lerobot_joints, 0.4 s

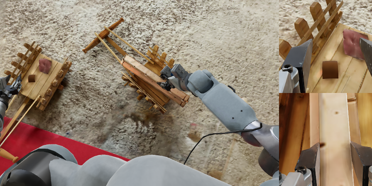R joints -10 77 -63 58 41 -24 -24, 492 124 111, 12 54 -84, 97 -23 -1, 30. L joints 115 -57 -66 -81 -52 -1 13, 218 716 212, 76 39 -53, 45 -89 0, 46. Camera 97 59 1196, 26 12 -96, 40 -92 0
{"right_j1.pos": -10.2, "right_j2.pos": 77.4, "right_j3.pos": -62.8, "right_j4.pos": 57.7, "right_j5.pos": 41.0, "right_j6.pos": -24.1, "right_j7.pos": -23.6, "right_grip.pos": 30, "left_j1.pos": 114.6, "left_j2.pos": -56.8, "left_j3.pos": -65.8, "left_j4.pos": -81.0, "left_j5.pos": -51.5, "left_j6.pos": -0.9, "left_j7.pos": 12.9, "left_grip.pos": 45}

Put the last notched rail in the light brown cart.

{"right_j1.pos": -10.8, "right_j2.pos": 78.2, "right_j3.pos": -63.1, "right_j4.pos": 55.8, "right_j5.pos": 40.6, "right_j6.pos": -23.2, "right_j7.pos": -23.5, "right_grip.pos": 45, "left_j1.pos": 114.6, "left_j2.pos": -56.8, "left_j3.pos": -65.8, "left_j4.pos": -81.0, "left_j5.pos": -51.5, "left_j6.pos": -0.9, "left_j7.pos": 12.9, "left_grip.pos": 47}
